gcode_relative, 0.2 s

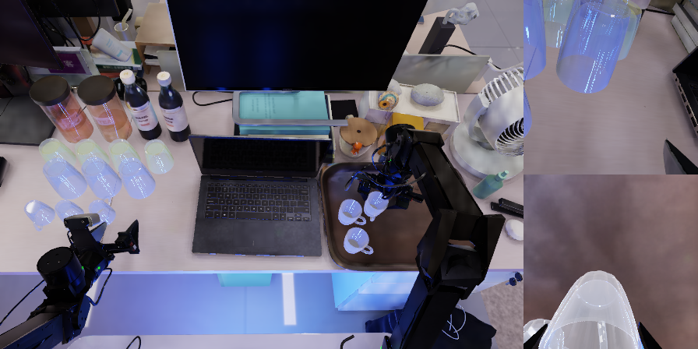R 384 -345 56, -2 1 -100, -41 -91 1, 52. L 312 284 73, 91 -21 -36, -8 -94 34, 87. Camera -4 -29 847, 51 -3 -86, -1 -100 2

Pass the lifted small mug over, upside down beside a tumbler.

T1 G91 G1 X-0.1 Y0.0 Z11.4 A0.0 B0.0 C-0.4 S11.1
T2 G91 G1 X-2.1 Y-17.4 Z5.3 A-5.2 B1.7 C-3.2 S87.4
